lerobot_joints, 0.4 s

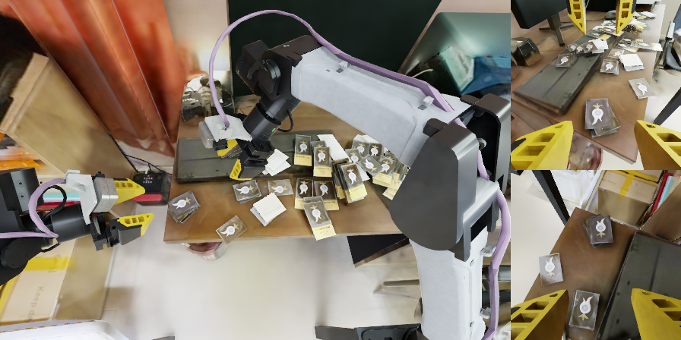R joints 32 131 118 -71 -38 -80, 341 26 120, -25 58 -78, 91 42 1, 56. L joints 6 76 22 5 63 45, 265 192 99, 40 -85 -34, -90 -43 0, 55. Camera 68 3 545, 51 -6 -86, -5 -100 4
{"right_j1.pos": 32.4, "right_j2.pos": 130.5, "right_j3.pos": 118.0, "right_j4.pos": -70.6, "right_j5.pos": -38.5, "right_j6.pos": -80.3, "right_grip.pos": 60, "left_j1.pos": 6.0, "left_j2.pos": 75.7, "left_j3.pos": 22.5, "left_j4.pos": 5.5, "left_j5.pos": 62.5, "left_j6.pos": 44.7, "left_grip.pos": 59}

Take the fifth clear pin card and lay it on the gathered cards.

{"done": true}
